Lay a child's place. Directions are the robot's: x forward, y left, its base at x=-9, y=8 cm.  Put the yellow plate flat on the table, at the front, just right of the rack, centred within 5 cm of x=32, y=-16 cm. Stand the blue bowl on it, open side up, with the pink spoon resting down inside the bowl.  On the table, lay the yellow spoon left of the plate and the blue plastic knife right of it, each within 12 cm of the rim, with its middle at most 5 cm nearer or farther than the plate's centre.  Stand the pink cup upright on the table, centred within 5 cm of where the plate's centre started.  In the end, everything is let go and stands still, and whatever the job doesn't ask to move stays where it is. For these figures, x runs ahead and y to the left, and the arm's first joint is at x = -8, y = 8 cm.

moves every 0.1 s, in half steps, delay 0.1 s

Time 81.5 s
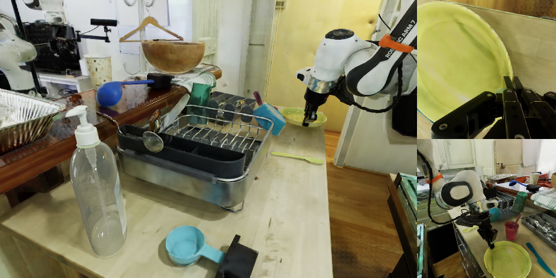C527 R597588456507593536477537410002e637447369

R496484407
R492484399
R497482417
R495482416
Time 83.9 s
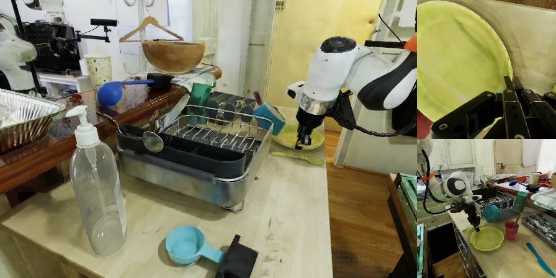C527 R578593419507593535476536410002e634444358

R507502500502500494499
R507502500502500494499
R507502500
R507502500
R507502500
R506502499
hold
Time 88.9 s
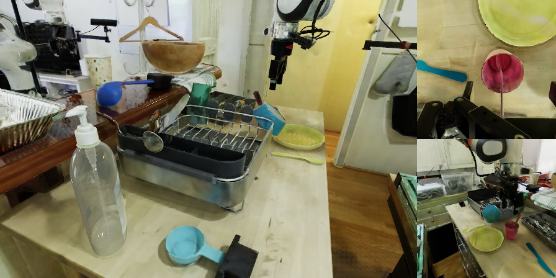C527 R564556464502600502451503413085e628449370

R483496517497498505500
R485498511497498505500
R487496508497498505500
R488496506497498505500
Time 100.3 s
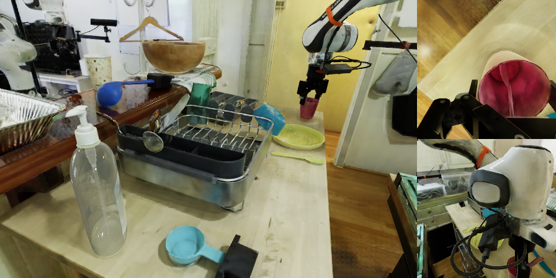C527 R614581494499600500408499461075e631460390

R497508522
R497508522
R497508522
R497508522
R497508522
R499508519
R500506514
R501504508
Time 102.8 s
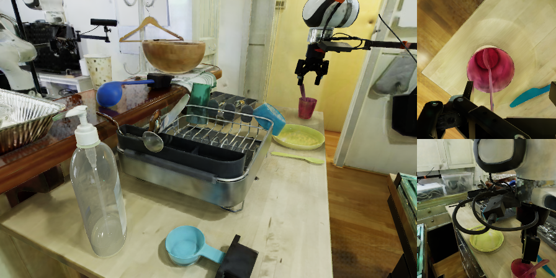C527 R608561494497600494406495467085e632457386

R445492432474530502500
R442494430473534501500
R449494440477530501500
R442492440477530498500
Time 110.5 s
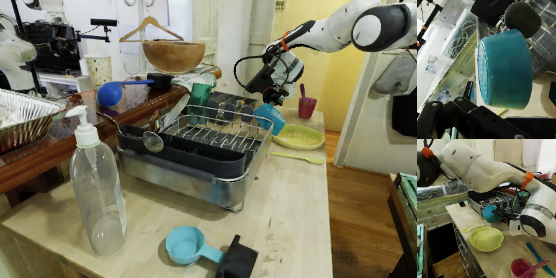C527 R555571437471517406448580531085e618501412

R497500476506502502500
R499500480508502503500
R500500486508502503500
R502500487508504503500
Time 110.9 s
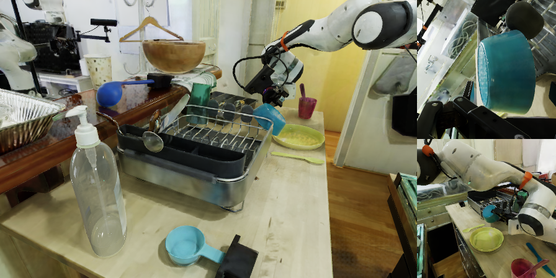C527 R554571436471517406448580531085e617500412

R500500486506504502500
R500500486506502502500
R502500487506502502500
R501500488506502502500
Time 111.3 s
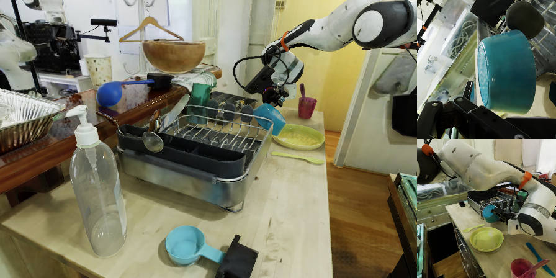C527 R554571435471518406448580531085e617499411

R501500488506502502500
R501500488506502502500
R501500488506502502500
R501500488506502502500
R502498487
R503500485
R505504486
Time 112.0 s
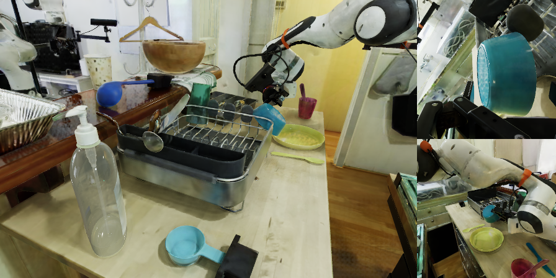C527 R553570436470520407447578534085e617497411

R506510487
R506512487
R507514490
R507512490
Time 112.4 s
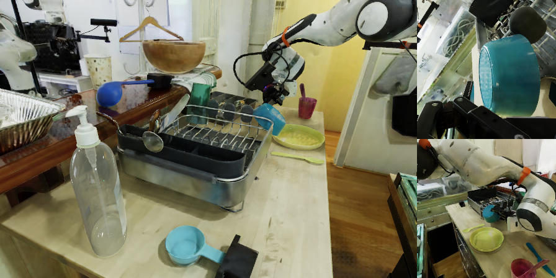C527 R553570435470521407447578534085e617495410

R506512492
R506510492
R506510492
R506510492
R506510492
R506512492
R505510493498502499460
R503508495498500499460
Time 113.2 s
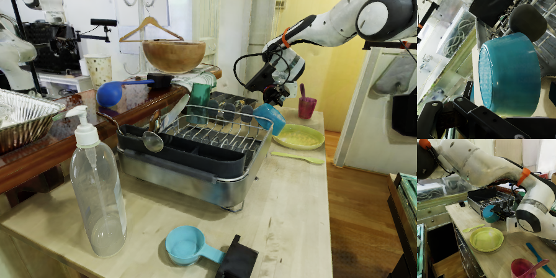C527 R554570434470520407447578534083e617495410

R502504497498500499460
R502502497500500500460
R503502500500500500460
R501504498500500500460
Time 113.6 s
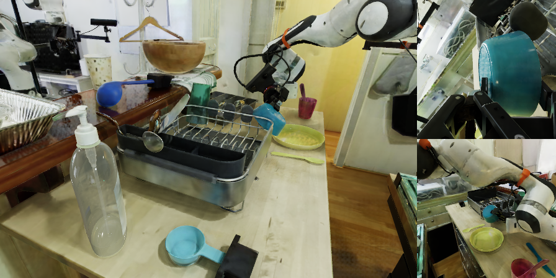C527 R554571434470520407447578534054e617495410

R502504497498500499460
R502506497498500499460
R502506497
R501506498
R501506498
R501506498
R501506498
R501506498
R501504498
R501504498
R501504498
R501504498
R501504498
R501504498
R501504498
R502496504
R503488509
R504476515
R506464523
R506444526
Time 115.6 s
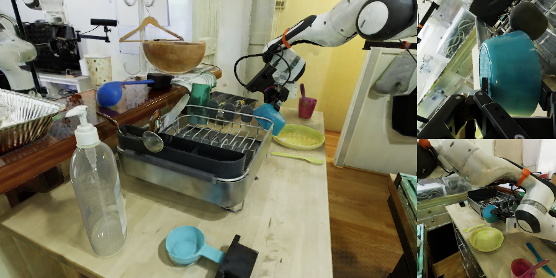C527 R554570434470520407447578534053e617495410

R506424526
R503388524
R504358522499502502490
R512370521506504516490
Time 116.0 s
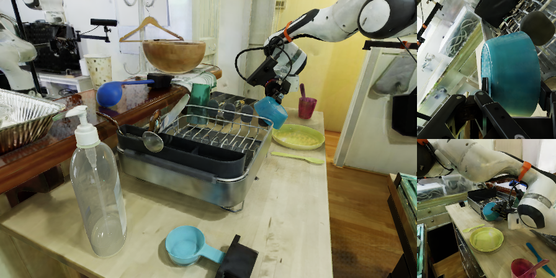C527 R555563436471521407448578534052e618492409

R523392519513504531460
R532430513517504541460
R540460506520502548460
R540484501522502549490
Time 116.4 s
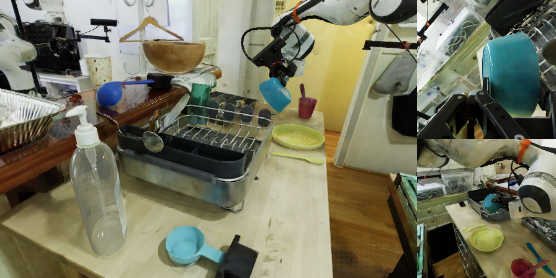C527 R558549439468524408438568540051e622485407

R539498500526502550490
R537500499528500547490
R537498499530500548490
R537494499531500546490
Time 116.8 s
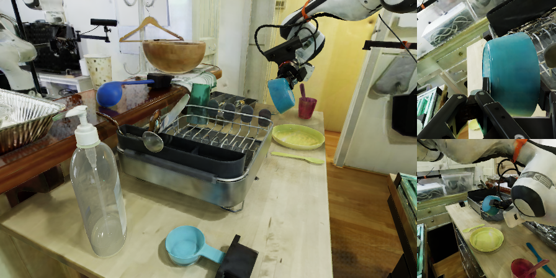C527 R564551440462526411424546546051e626479405

R539494500533500547490
R539494500534498546490
R537494499534498546490
R534496500535498544490
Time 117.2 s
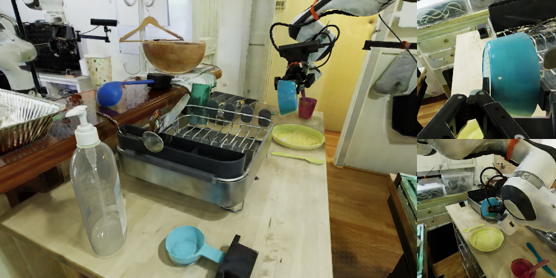C527 R569553441456530415416519550051e629474402

R531496497535496544490
R528498498536496542490
R527500497536496542490
R524500497537494541490
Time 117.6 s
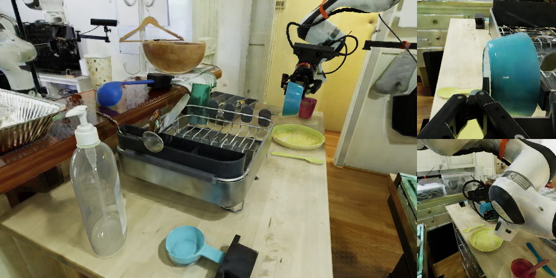C527 R575555442450534420414489549051e633469399

R521502498537494541490
R518502498539494539490
R514502498540492540490
R512502496540492540490
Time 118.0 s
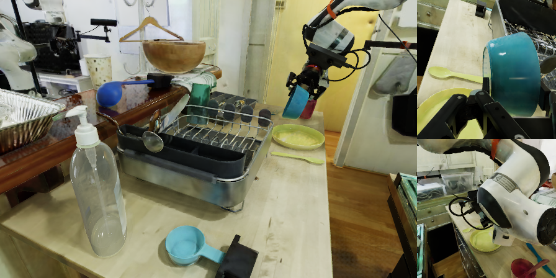C527 R578558442446538425416466543051e635466397

R511502498541492539490
R509504497541492539490
R507504497541492539490
R504504498542492537490
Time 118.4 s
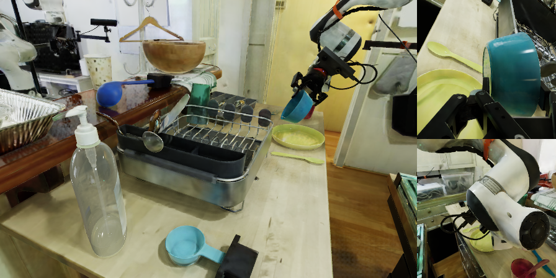C527 R581561441443542429423443529051e637463395

R502504501542494537490
R499502502542494537490
R498502503542494537490
R498502503542492537490
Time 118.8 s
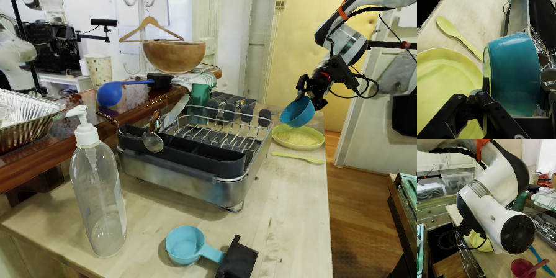C527 R583565440439545435433427511051e639460392

R497502505544492535490
R497506505545492534490
R497508505545492534490
R495514504543492533490
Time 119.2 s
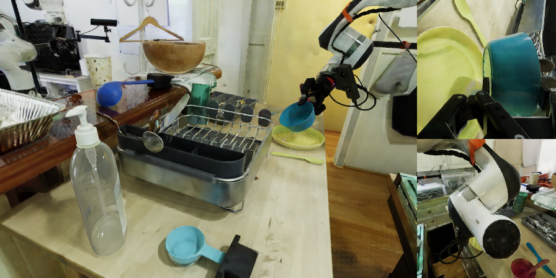C527 R584569440436548440446417491051e640459390

R494516505538494529490
R493508507527498521490
R490506510520500514490
R489502512513502509490
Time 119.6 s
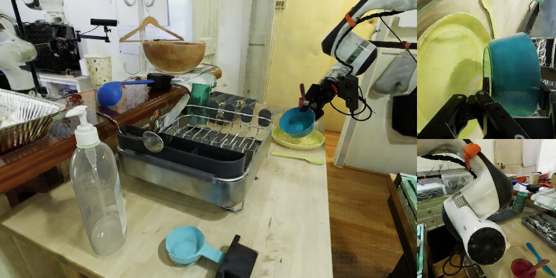C527 R585574439433550445456414475051e641458390

R488502514509502509490
R487502515507504507490
R487498515505504506490
R487502518505504506490
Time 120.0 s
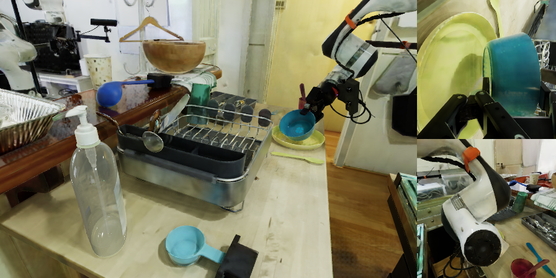C527 R585577438433551446458414471051e641458390

R487504518504504505490
R486508520503504507490
R485506519503504507490
R485502519503504507490
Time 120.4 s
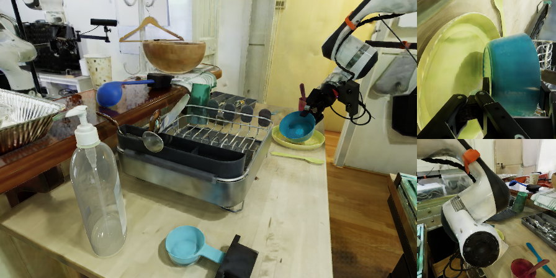C527 R585578438433551447458414470051e641458390

R486498520501504506490
R486494520501504506490
R485492521501504506490
R485492521503504507490
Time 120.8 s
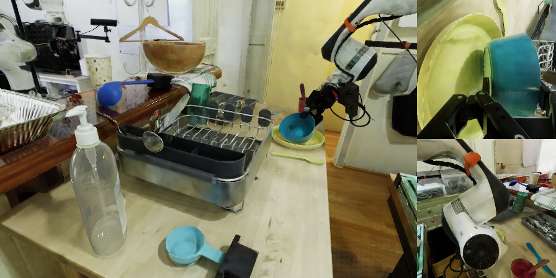C527 R585579438432551447458414471051e641459391

R485492521503504507490
R485492521501504506490
R485492521501504506490
R485492521501504506518
R483492520501504506518
R480496518504504501518
R479500517509504497511
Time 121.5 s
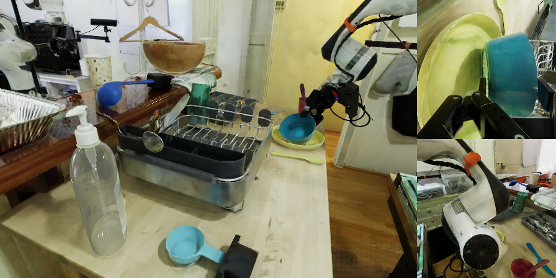C527 R585579438432551447458414470062e641459391

R478508514518504485500
R480512511522502476500
R485510507524502473500
R493504507522502472500
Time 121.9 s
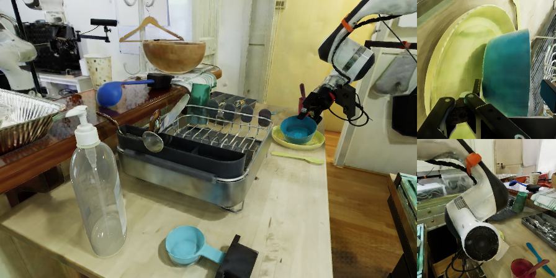C527 R584584440436559451452419465069e639458389

R499500509520502475500
R504500512518502478500
R509496516511502484500
R512494518508502489500
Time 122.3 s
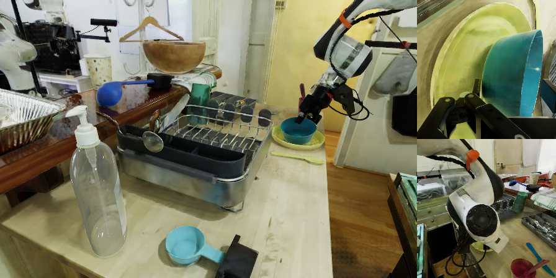C527 R584586440444571457444429457069e638455385

R514490522505504493500
R517488524503504495500
R527478531
R534468538
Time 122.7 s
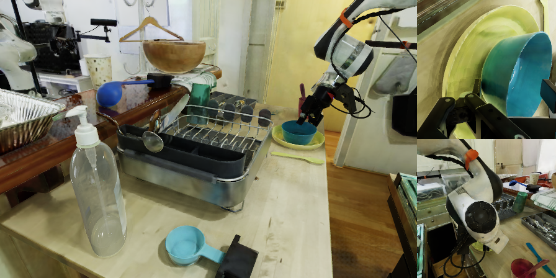C527 R587587441446574459441432456069e638454384

R544432553505502493500
R553398561507502490500
R543370581510506482500
R532354593513508475500
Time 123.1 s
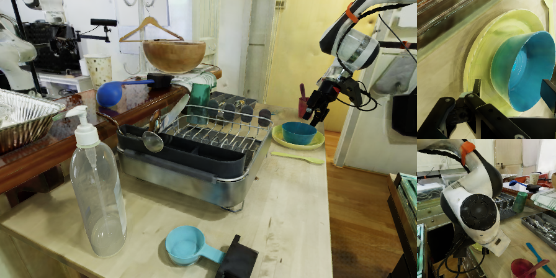C527 R595582447449577462438436454069e640453382

R514358610515512469500
R498366618516514463500
R493396615515516464500
R495420609513516468500
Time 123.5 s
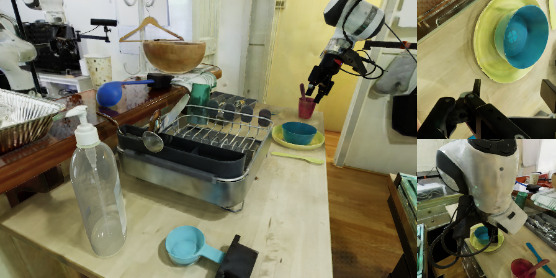C527 R599563462461588472427452452069e641449376

R500440605511514471500
R503460583506512477500
R507476588508512479500
R511486596507512476500
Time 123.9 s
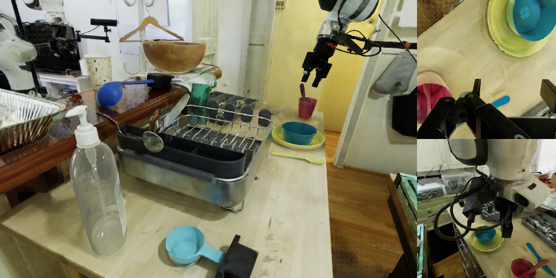C527 R599554474472594481418466454069e640450376

R517488609511514474500
R510490595509512480500
R510494597509512480500
R514500602512512479500
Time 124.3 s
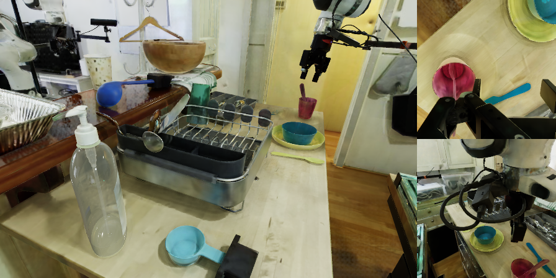C527 R603553485481597486413477456069e638453381

R518502607513512478500
R511502593511512484500
R508502586510510485500
R507500578509510487500
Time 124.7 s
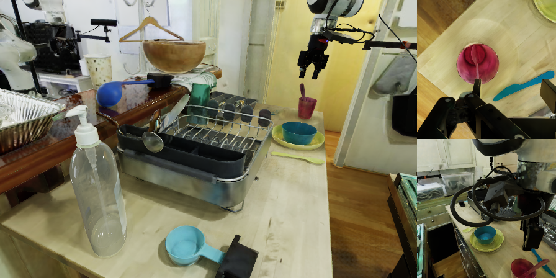C527 R607553495490599492410487459069e636456386

R506498572509508487500
R503498566508508489500
R502498557509508491500
R498498548507506493500
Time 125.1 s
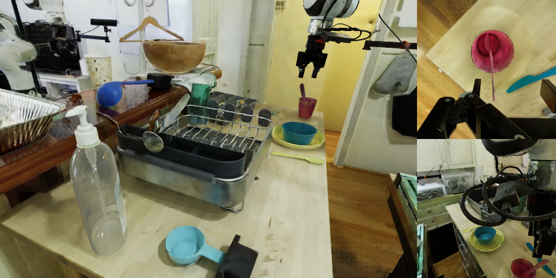C527 R609554502495600495408494461069e634459389

R498498545506506495500
R497498542506506495500
R499498543506506495500
R498498545507506493500
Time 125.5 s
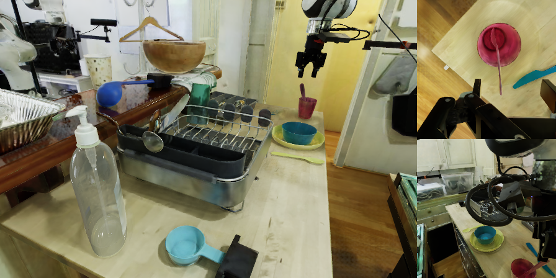C527 R610554505497600497407496462069e633461391

R497498539506506495500
R493498534503506495500
R494498530502504497500
R493496527
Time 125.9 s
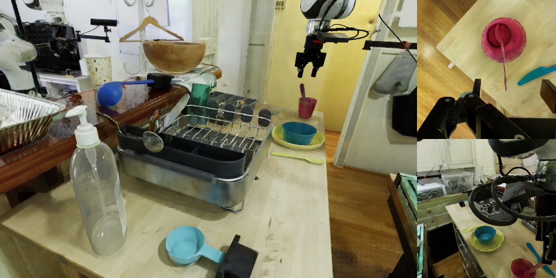C527 R610554507499600499407499463069e633462392

R494496523
R495496521
R493496520
R495496518
R495496518
R495496518
R495496518
R495496518
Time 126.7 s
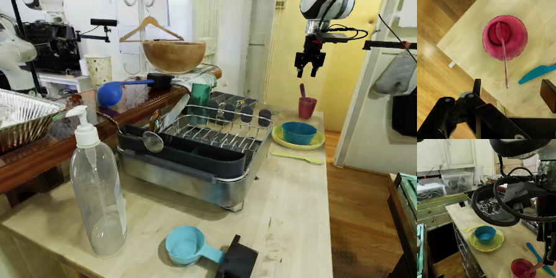C527 R610554508499600499407499463069e633462393

R494496515
R495498511
R497498505
hold
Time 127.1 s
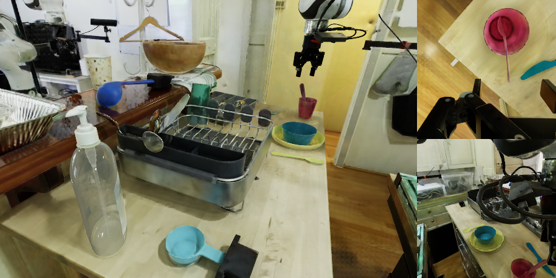C527 R610554510500600500406500465069e632463394

hold
R501498496
R501498496
hold
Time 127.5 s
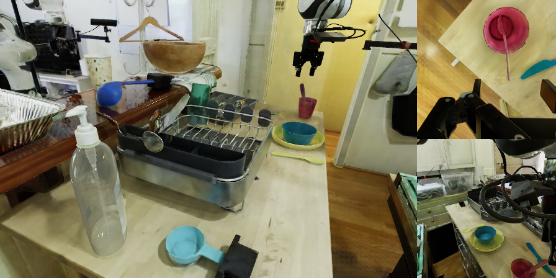C527 R609554510501600500406500465069e632464394

hold
hold
R499512494500496500468
R497526493502492501468
R497546491502490501471
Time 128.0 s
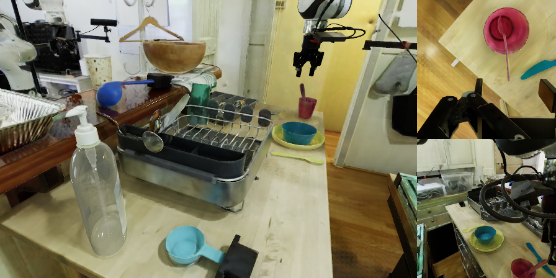C527 R609554510501600499407501465060e632464395

R497560491500488503481
R499562494503486502490
R500546497503488502500
R500538500503492502500
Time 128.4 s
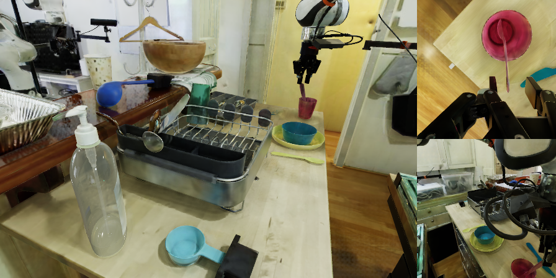C527 R609561509501600498408501461036e631465395

R500530500503494502500
R500528500505494503500
R500528500505494503500
R503526500505494503500
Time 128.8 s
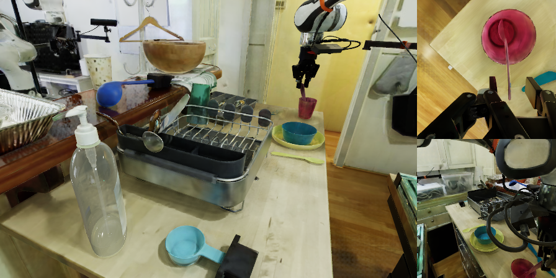C527 R609565509502600498408501460036e631466396

R503526500505496503500
R503526500504496505500
R500524500504496505500
R500518500504496505500
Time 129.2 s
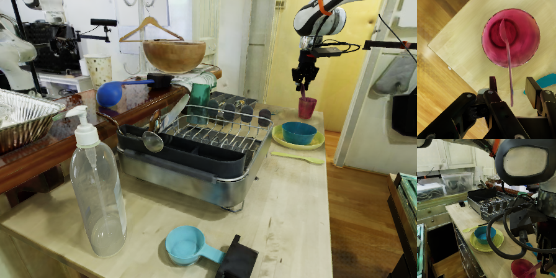C527 R609568509502600498408501460036e630467397

R500512500504496505500
R500508500504496505500
R500506500504496505500
R500506500504496505500
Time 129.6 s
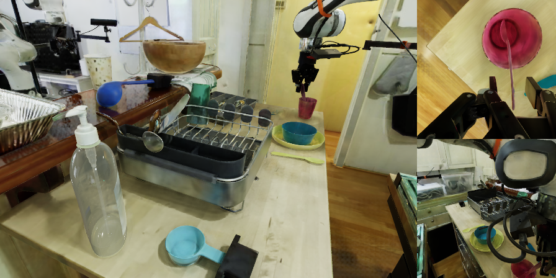C527 R609569509502600498408501460036e630467397

R498506499504496505500
R500506497502496504500
R499502494
R498498496
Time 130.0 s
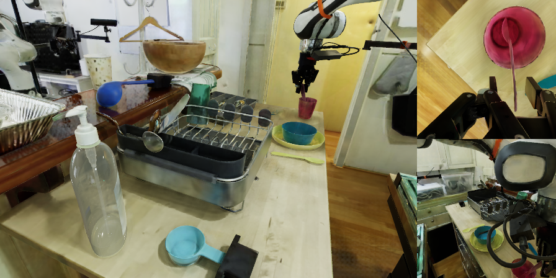C527 R609571509502600499409501459036e631467397

R498498496
R498498496
R498498496
R498498496
R498498496
R498496496
R498496496
